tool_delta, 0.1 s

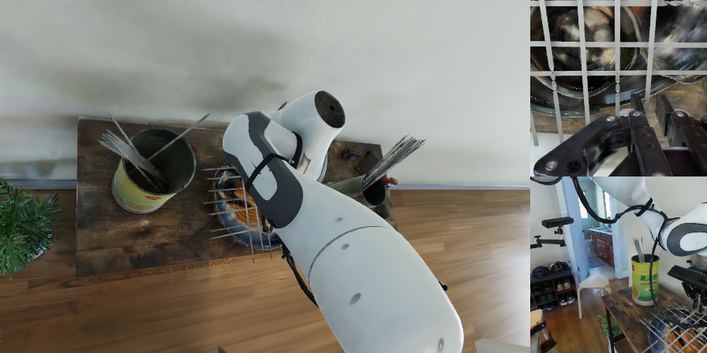R 318 695 268, -1 100 6, -98 0 -19, 19. Camera 769, 47 84 27, 87 -49 0

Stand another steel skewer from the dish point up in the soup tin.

R497499502500500499501
